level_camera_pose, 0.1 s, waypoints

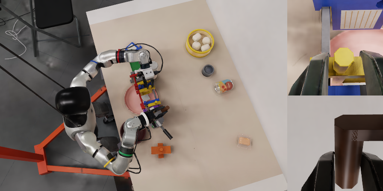R 95 1103 282, 87 18 46, -46 -6 89, 17. L 31 1239 444, 21 65 -73, -96 0 -27, 23. Camera 1413, 0 95 30, 100 0 0
R524776321587518546454494589017 L508810361521565427404500473023

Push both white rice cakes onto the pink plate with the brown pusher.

R524775321587518545455494589000 L509810362523566428404501471023
